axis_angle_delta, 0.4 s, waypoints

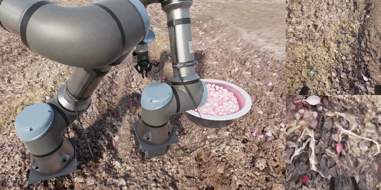R 493 -331 99, -26 -2 -97, 7 -100 0, 23. L 372 265 532, 47 -1 -88, 0 -100 1, 88. Camera -505 9 753, 75 -25 -61, -31 -95 0

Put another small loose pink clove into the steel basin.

right position: 0.7 0.3 -9.1; rotation: -0.87 0.09 -0.48 16.0; gripper: 2.2
